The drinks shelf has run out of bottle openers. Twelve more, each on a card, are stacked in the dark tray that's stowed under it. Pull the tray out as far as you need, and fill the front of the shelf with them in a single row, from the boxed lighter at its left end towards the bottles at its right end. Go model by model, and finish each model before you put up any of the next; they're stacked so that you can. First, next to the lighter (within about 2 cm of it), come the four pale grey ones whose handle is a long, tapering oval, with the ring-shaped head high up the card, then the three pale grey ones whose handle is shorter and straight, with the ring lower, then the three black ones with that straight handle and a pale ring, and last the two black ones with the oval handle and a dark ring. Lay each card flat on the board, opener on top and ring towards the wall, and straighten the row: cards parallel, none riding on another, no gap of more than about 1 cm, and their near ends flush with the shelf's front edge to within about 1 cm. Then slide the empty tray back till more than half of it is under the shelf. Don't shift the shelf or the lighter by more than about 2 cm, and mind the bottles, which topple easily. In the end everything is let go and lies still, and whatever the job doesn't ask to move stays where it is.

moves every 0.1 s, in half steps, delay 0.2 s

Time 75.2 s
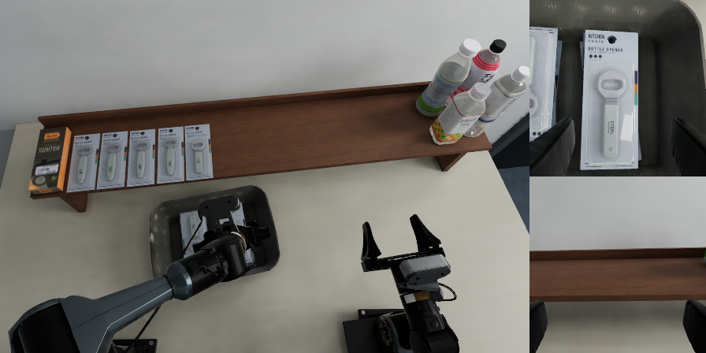C563 R567667310484499599599503516100 L485693312500588547598490519066

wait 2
L493528513498500504500
L490554525493498508500
L490552523493498508500
L492564525493500508500
L494572528493500510500
L496578522493502510500
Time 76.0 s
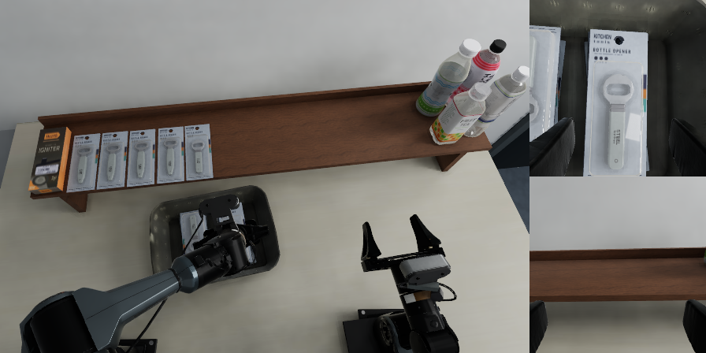C563 R567667310484499599599503516100 L483698315497589545597493521066

L495578514493500510500
L497562508494500506500
L498550506496498504500
L500532504
L498520502
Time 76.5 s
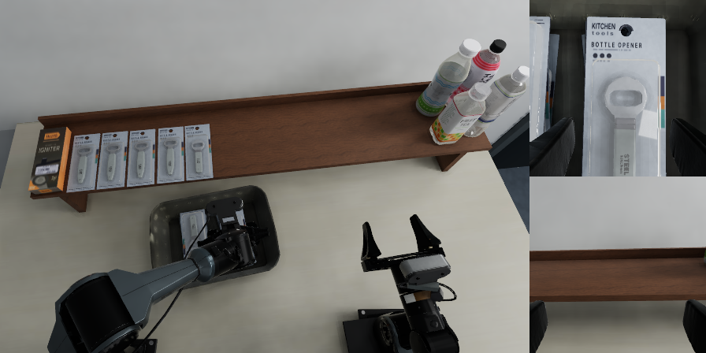C563 R567667310484499599599503516100 L483711317492591542598500520066

L498512502
L498510502
L498510502
L498510502
L498508502
L498506502
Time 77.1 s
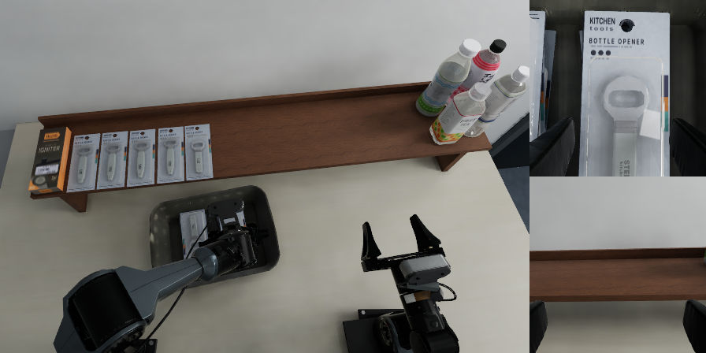C563 R567667310484499599599503516100 L483713318491591541598500520066

hold
hold
L500502500500500500473
L500502498500500500473
L498472498500500498485
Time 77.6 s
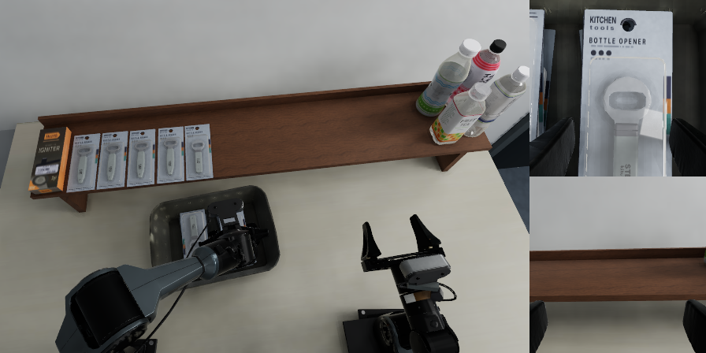C563 R567667310484499599599503516100 L483714318491591541598500521060

L496442498502500496494
L498398498504500494494
L500366500504500494494
L500350500504500494504
L500346498502500494500
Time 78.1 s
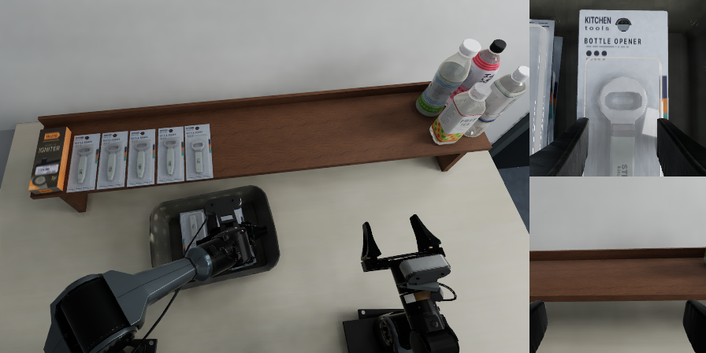C563 R567667310484499599599503516100 L482706318493590542598498521046

L494382522
L492414548500504498500
L489444559
L495468570500506500500
L496486576500508502500
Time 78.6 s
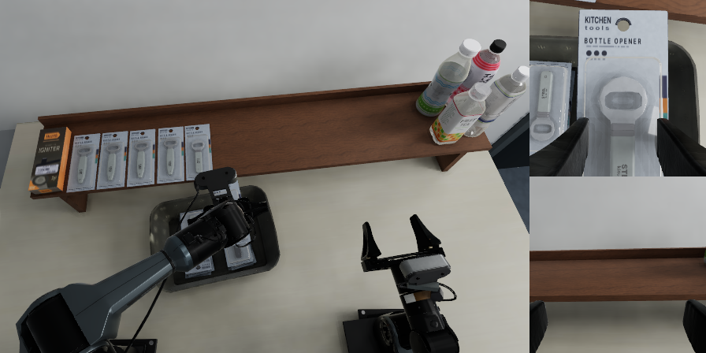C563 R567667310484499599599503516100 L482682324495589544598495521046

L498494582500508502500
L501494560500506500500
L501494562500506498500
L499494570500506500500
L498494582500508500500
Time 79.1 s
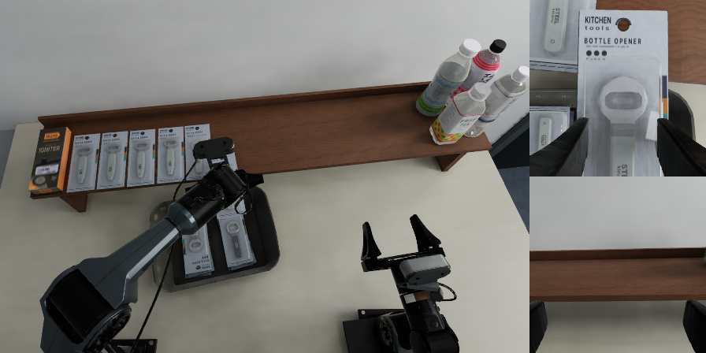C563 R567667310484499599599503516100 L479681339494590544598497519046

L498492558500506500500
L498492554
L498490554500506500500
L500490558500506500500
L498490552500506500500
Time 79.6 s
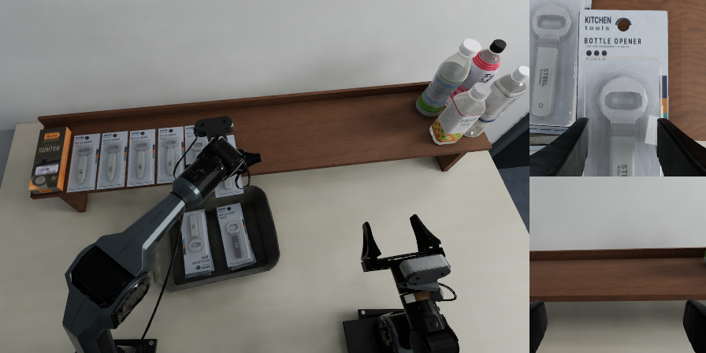C563 R567667310484499599599503516100 L478683353494590544599498517046

L499490538
L502490530
L504488524
L504488520502504498500
L505488516
